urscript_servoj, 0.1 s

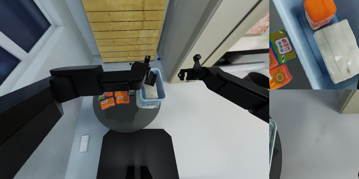R joints -33 53 54 -100 -63 -34 42, 591 -322 248, 61 3 -79, 6 -100 0, 99. L joints 55 -12 -87 102 53 67 -70, 533 -29 272, 38 -16 -91, -35 -94 2, 95. Torso joints 154. Base. Camera 218 24 691, 51 0 -86, 0 -100 0
servoj([-0.5681, 0.9282, 0.9455, -1.7370, -1.0931, -0.5997, 0.7397]) # right
rq_move(4) # right
servoj([0.9657, -0.2137, -1.5122, 1.7728, 0.9191, 1.1757, -1.2139]) # left
rq_move(13) # left
set_torso([0.154])
set_base([0.000, 0.000, 0.0000])

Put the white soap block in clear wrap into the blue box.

rq_move(0) # right
servoj([0.9657, -0.2627, -1.5122, 1.8241, 0.9131, 1.1498, -1.1971]) # left
rq_move(9) # left
set_base([0.000, 0.000, -0.0005])
